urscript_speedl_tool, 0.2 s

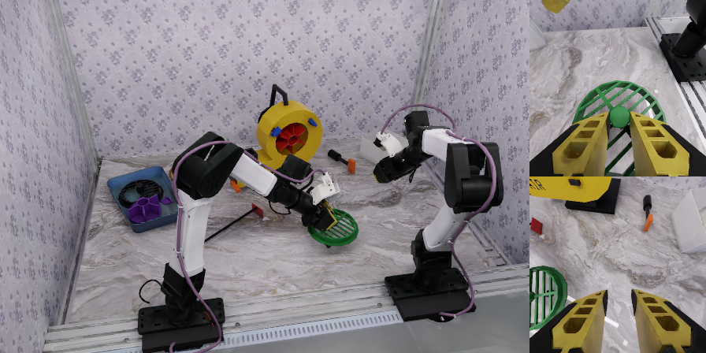R 337 793 1106, -36 79 49, 81 1 59, 28. L 184 850 981, 80 59 10, 11 1 -99, 22. Camera 941, 0 58 81, 100 0 0

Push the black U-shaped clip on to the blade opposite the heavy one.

speedl(in_tool([0.000, 0.000, 0.000, 0.00, 0.00, 0.00]), a=5) # right
rq_move(177) # right
speedl(in_tool([-0.009, -0.043, -0.094, 0.49, -0.08, 0.47]), a=5) # left
rq_move(255) # left
